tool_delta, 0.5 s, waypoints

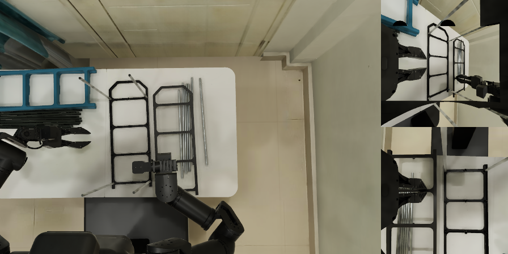R -106 1385 -39, -2 100 0, -5 0 100, 11. L -445 1315 66, 71 70 4, 5 0 -100, 31. Camera 1434, 0 100 9, 100 0 0

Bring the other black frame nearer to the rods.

R506501529500500500489 L542497554499499502501
